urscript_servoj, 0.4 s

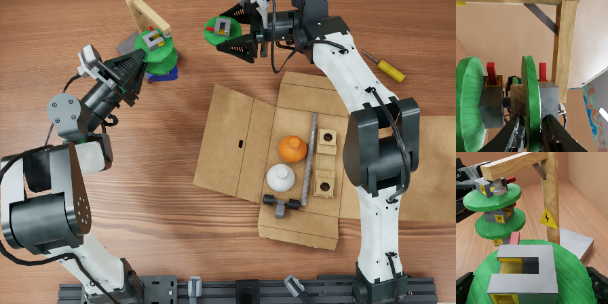R joints 15 135 115 -16 -68 -27, 511 39 208, 6 98 -19, 99 -8 -12, 78. L joints 11 109 42 79 53 -102, 448 203 222, 74 -66 11, -8 8 99, 9. Camera 20 2 890, 32 4 -95, -1 -100 -5
servoj([0.2611, 2.3566, 2.0013, -0.2755, -1.1945, -0.4714]) # right
rq_move(44) # right
servoj([0.1905, 1.9069, 0.7406, 1.3849, 0.9264, -1.7758]) # left
rq_move(231) # left

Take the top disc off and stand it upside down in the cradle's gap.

rq_move(157) # right
servoj([0.1839, 1.9000, 0.7408, 1.3759, 0.9302, -1.7750]) # left
rq_move(255) # left
